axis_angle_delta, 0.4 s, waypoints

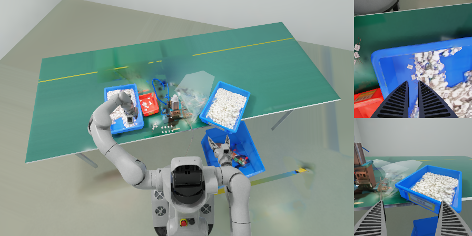R 332 -256 172, 92 1 -38, 2 -100 2, 119. L 574 358 78, 20 6 -98, -6 100 5, 20. Camera -187 48 1417, 48 -2 -87, -5 -100 -1

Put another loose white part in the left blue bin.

right gripper: 11.9
left position: -3.3 -6.6 3.6; rotation: -0.03 0.42 -0.91 11.5; gripper: 2.1
